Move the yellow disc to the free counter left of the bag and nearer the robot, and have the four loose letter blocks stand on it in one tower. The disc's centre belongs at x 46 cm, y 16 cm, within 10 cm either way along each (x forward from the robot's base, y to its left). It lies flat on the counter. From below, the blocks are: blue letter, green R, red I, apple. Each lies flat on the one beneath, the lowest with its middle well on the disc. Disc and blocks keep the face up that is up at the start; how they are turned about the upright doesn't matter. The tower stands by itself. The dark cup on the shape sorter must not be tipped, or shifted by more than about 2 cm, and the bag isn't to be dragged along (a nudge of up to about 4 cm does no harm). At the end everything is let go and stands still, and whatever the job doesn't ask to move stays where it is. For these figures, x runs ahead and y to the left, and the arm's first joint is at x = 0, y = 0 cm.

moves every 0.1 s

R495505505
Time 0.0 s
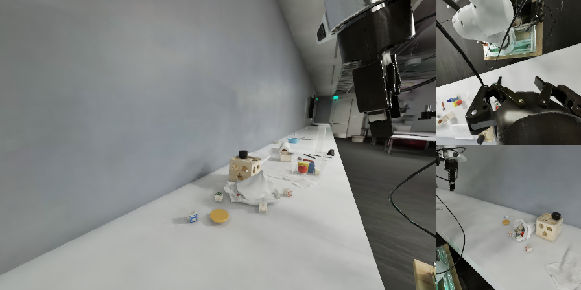C511 R570507314537593499426529439087e652448269

R490511511500499501500
R482519519
R477526526500498502500
R474529531500497502500
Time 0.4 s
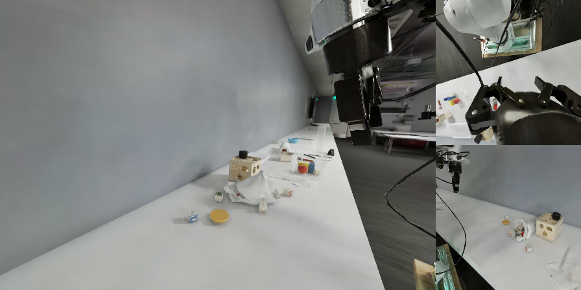C511 R565512318534594500426527439087e650447271

R474530533499496503500
R474530533499496503500
R474529533499496503500
R474529533500495503500
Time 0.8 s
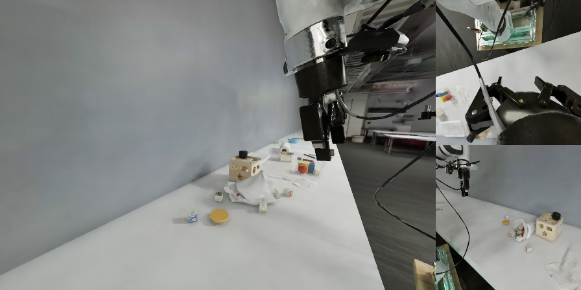C511 R557521327531595500427524436087e643444277

R474529533500495504500
R474529533500495504500
R474529533499495504500
R474529533499495505500
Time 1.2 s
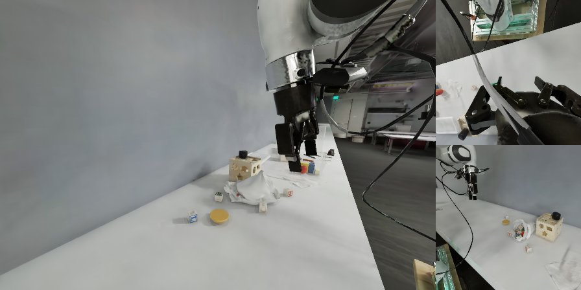C511 R549530335527596500429520433087e637443283

R473529534499494505500
R474530534499494505500
R474530533500494505500
R473529533500494505500
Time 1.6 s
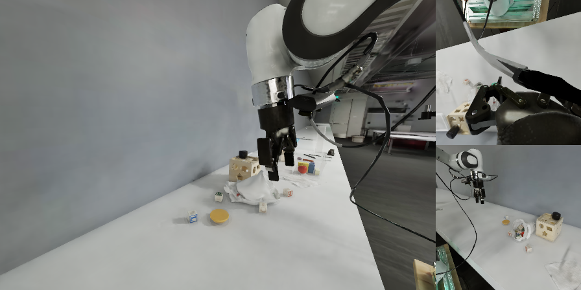C511 R541540344521598501431516429087e630442290

R473529533499494505500
R472528533499494505500
R471528534499494505500
R470528535499494505500
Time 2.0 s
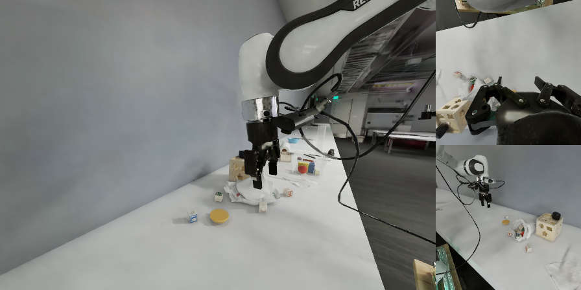C511 R533549352515599501434511426087e624442298

R470528535499494505500
R469529535499495504500
R469529534499495504500
R469530534499495504500
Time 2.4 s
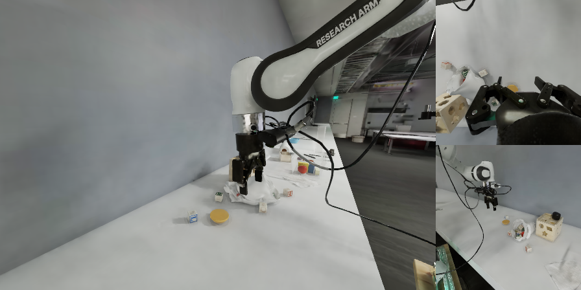C511 R526558360511599501437508423087e617444307

R469530534499494505500
R469530535499494505500
R469531535499495504500
R469531535500495504500
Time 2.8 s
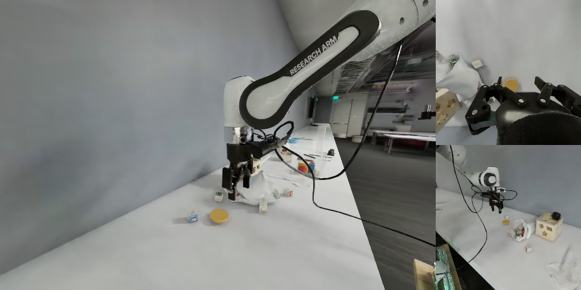C511 R518567368506600500440504420087e610448317

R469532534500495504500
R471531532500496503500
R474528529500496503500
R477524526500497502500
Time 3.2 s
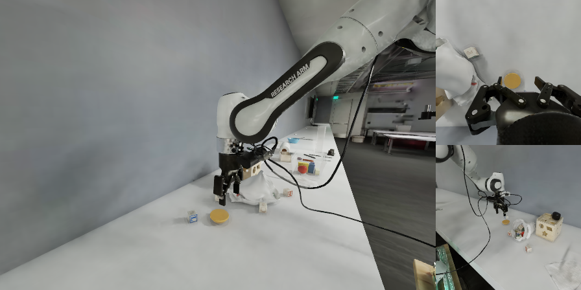C511 R511576375502600500442501418087e603454325

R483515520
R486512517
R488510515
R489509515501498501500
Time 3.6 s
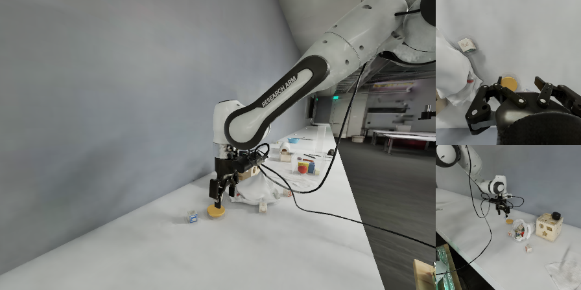C511 R508581378502600499443500418087e600457330

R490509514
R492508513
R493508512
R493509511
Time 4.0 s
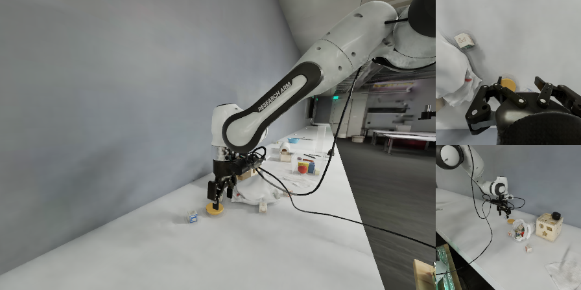C511 R506583380501600499443500418087e598459332

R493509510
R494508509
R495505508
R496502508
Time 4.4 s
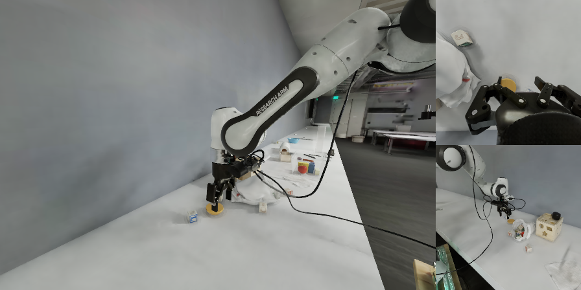C511 R506585381501600499443500418087e597461333

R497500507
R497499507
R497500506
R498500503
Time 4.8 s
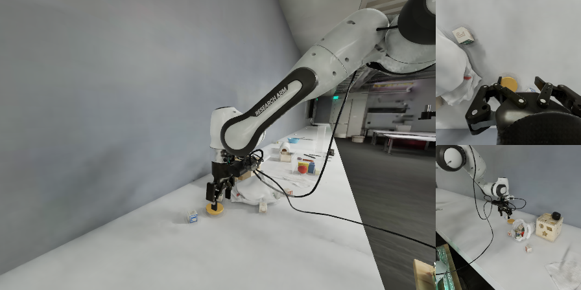C511 R505585382501600500444501417087e597461333

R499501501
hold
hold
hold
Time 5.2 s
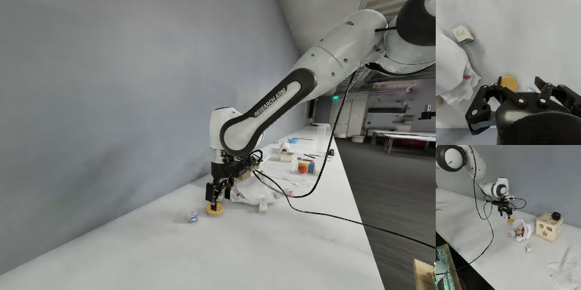C511 R505585382501600500444501417087e596461333

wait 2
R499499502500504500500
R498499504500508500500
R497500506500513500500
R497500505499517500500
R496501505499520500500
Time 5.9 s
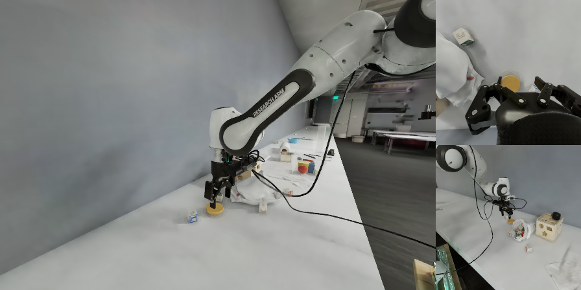C511 R504585385501600501436501423087e596462334

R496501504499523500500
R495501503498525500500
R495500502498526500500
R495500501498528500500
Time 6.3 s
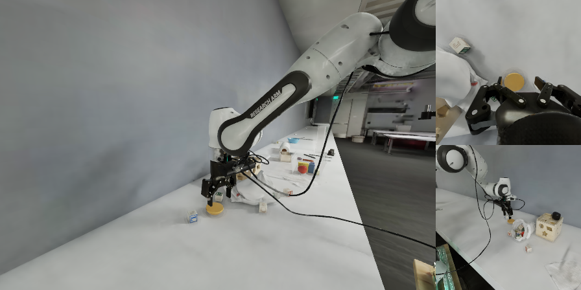C511 R503585388500600502421502438087e595463334

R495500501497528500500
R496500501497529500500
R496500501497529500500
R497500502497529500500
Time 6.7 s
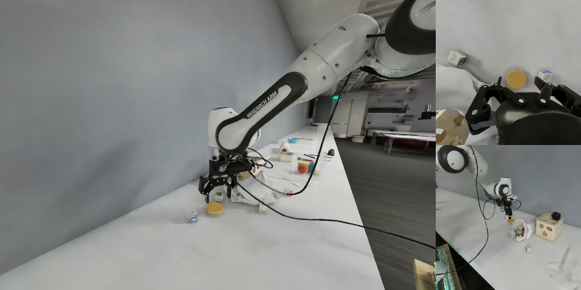C511 R502585390500600503408501461087e593464334

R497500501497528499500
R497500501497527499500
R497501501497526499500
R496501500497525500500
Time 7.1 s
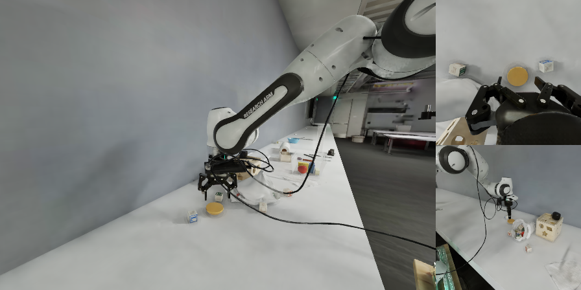C511 R501585392500600503401500484087e592465334

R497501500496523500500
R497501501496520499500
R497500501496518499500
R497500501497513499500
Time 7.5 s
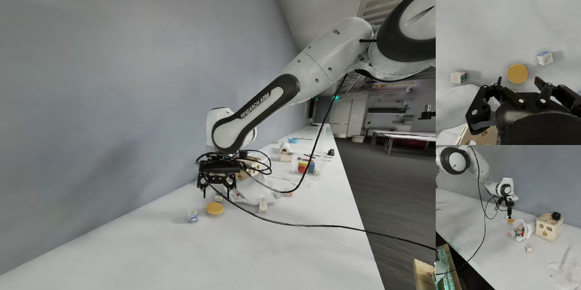C511 R500585394500600503400500500087e591466334

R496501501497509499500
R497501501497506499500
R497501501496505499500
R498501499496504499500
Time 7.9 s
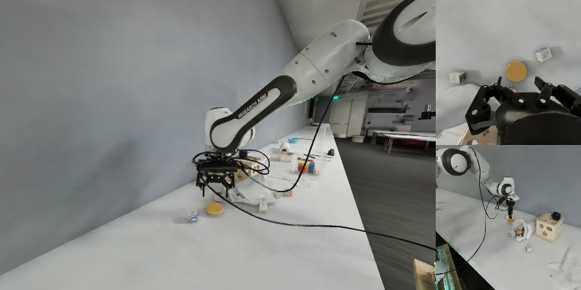C511 R499585396500600503400500503087e590467335

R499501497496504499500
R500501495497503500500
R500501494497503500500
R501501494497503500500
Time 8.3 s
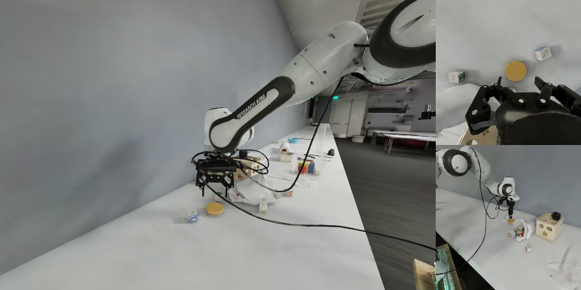C511 R499585396500600502400500504087e589468335

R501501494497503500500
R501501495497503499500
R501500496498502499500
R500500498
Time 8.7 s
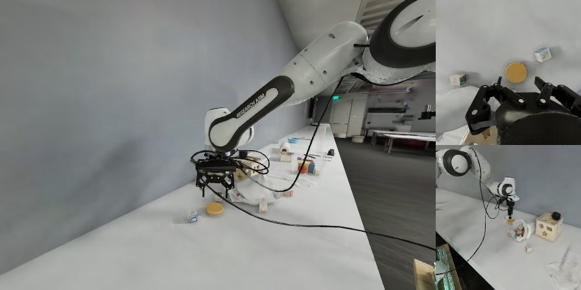C511 R499585395500600500400500506087e589468335

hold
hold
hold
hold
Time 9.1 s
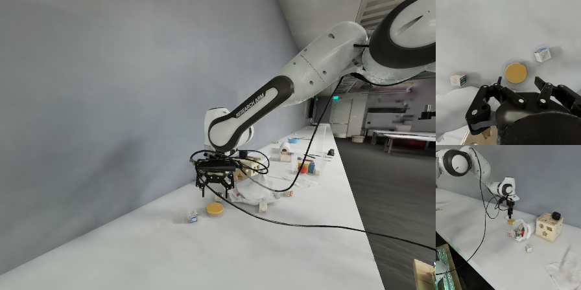C511 R499585395501600500400501506087e589468335

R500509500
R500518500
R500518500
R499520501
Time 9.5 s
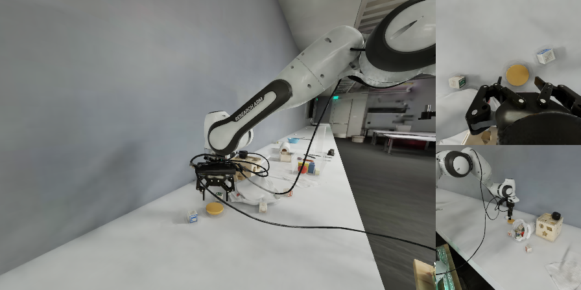C511 R500589394502600499400502506087e588469336

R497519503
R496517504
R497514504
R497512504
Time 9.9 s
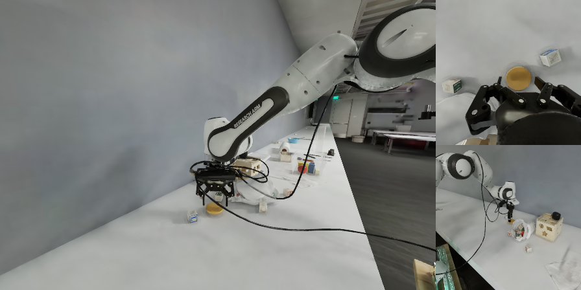C511 R500594394502600498400502507087e587471337

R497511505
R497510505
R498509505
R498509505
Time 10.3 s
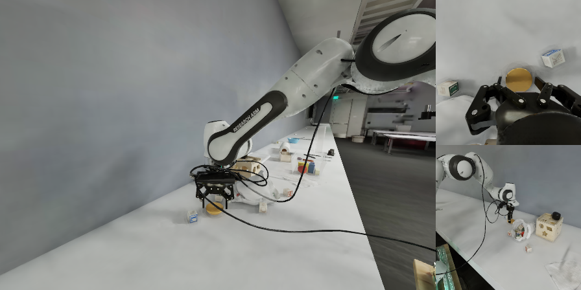C511 R499597393502600498400502507087e586473338

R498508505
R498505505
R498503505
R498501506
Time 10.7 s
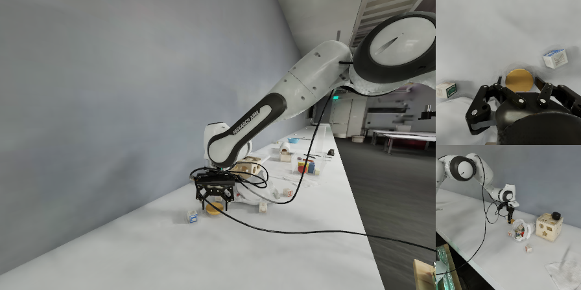C511 R499598393502600497400502507087e585473338

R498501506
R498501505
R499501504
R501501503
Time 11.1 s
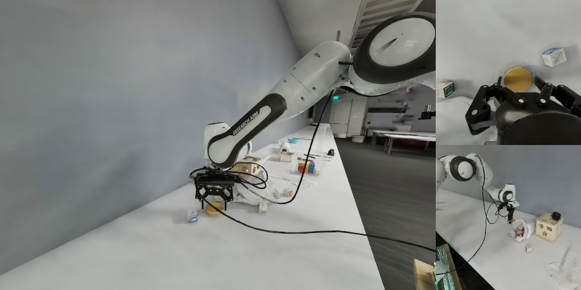C511 R499598395500600499400501507087e585474338

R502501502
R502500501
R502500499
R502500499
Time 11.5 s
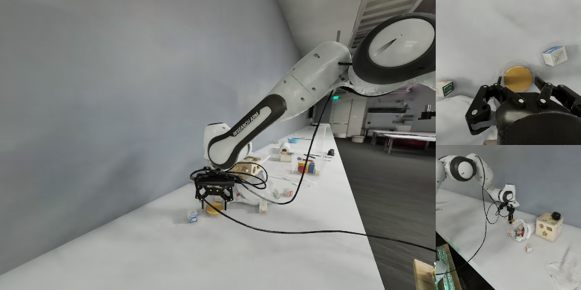C511 R499599395501600500400501506087e585474338

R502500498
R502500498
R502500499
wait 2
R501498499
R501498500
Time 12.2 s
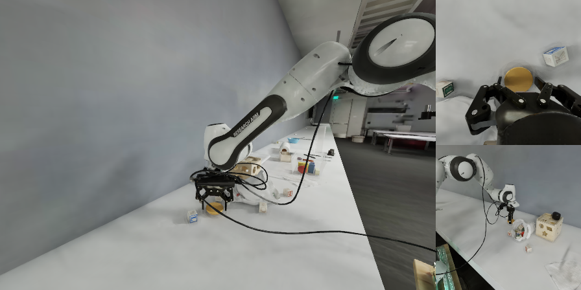C511 R499599395501600500400501506087e585474338

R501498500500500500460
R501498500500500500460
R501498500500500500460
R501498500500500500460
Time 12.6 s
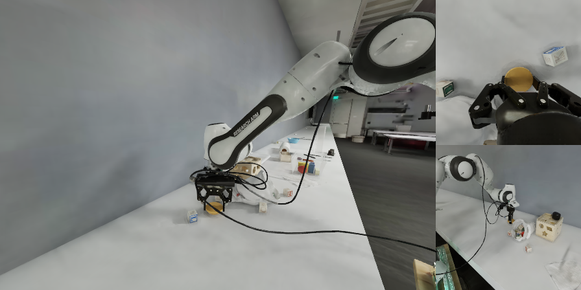C511 R499599395501600500400501506072e585474338

R502497499499500500460
R502497499499500500460
R502489499500500500460
R502481498
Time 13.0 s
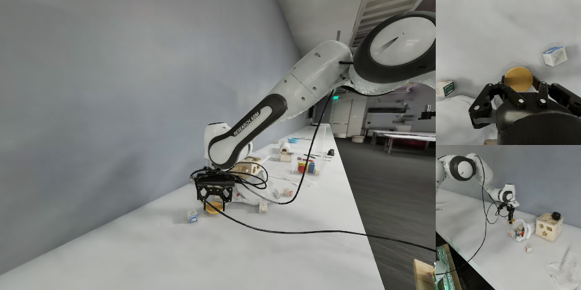C511 R499598395500600500400500506072e586473338

R505476494
R509472488499499500490
R515475481498495499490
R518478475498491499490
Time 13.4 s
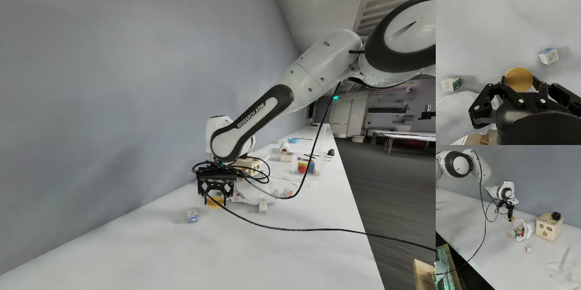C511 R500591394499600502400499505072e588468335

R520483471498486498490
R521486469498482499490
R522489469498479499490
R522490471498477500490
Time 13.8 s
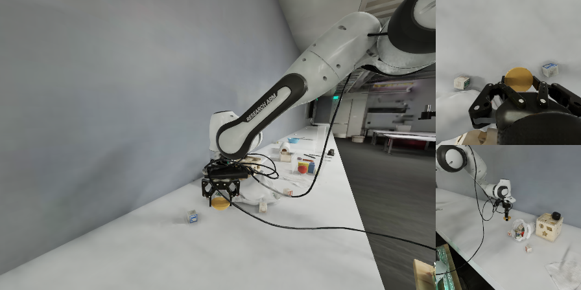C511 R505588386501600501401501490072e593463331

R522492472499475500490
R521493474499474501490
R521494474499473501490
R520495474499473501490
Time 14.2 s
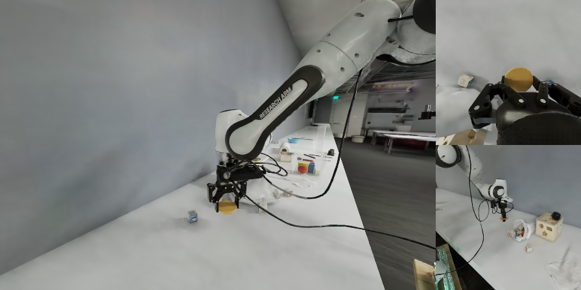C511 R511587378502600500406501466072e597458328

R520495474499473501490
R519496474500472501490
R519497475500472501490
R519497475500472501490
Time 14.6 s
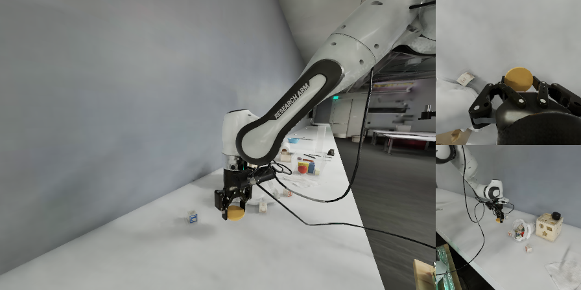C511 R516587370502600500417502444072e601454324

R519498475500473501490
R519499476500474502490
R518500477500475502490
R518501477500477501490
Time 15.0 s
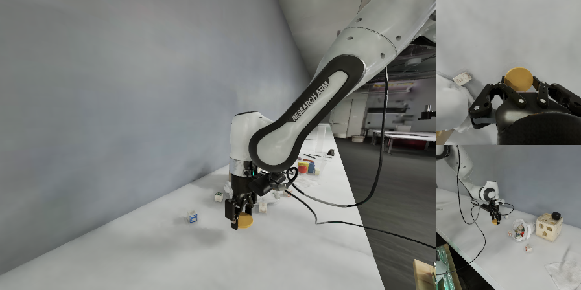C511 R522589363502600500433501426072e605451321

R517502477500479501490
R515504478500481501490
R510501485500486502490
R508503489500489502490
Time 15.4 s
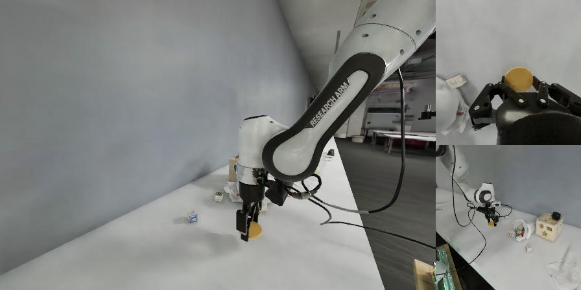C511 R527592356502600500446501416072e607450318

R505504492500492502490
R504505493500493502490
R502505494500494501490
R500505496500496501490
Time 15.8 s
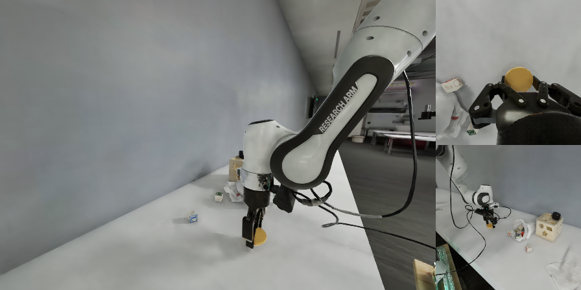C511 R530594353502600500449501414072e607449318

R497504499500497501490
R495505500500497502490
R494505501
R494506502
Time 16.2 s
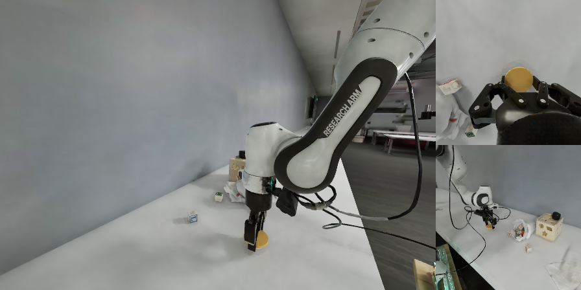C511 R531596353501600501451501413072e607449318

R493507502
R492505503
R492504504
R492502504
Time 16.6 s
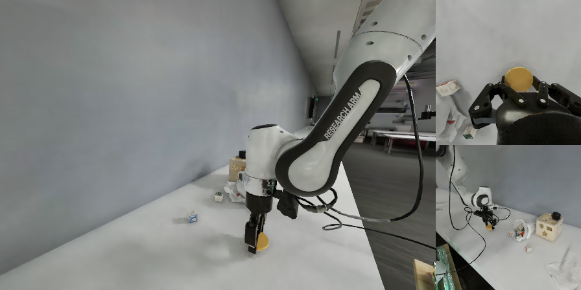C511 R531597352501600500451501413072e607450318

R492501504
R492501504
R492501504
R493501504
R493501503
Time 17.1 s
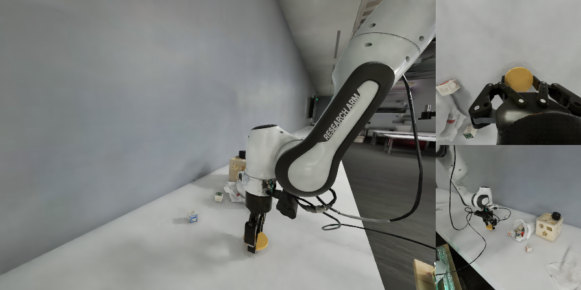C511 R530597353500600501451501413072e607450319

R494500502
R496500500
hold
hold
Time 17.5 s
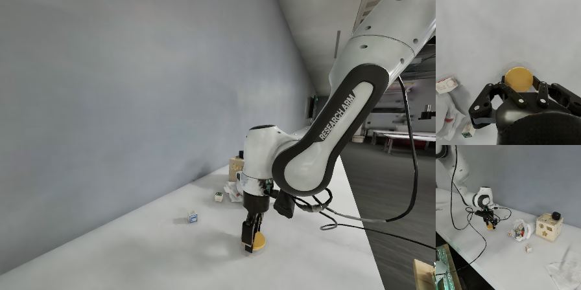C511 R529597353500600500452500412072e606450320

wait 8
R501501500
R502503500
R501503500500500499516
R501503500500500499516
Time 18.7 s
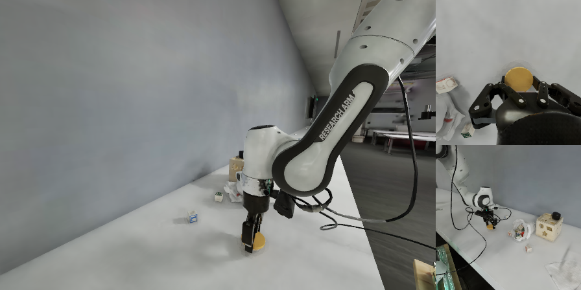C511 R529597353500600500452500412076e606450320

R501503500500500499516
R501503500500500499509
R501503500
R500502500
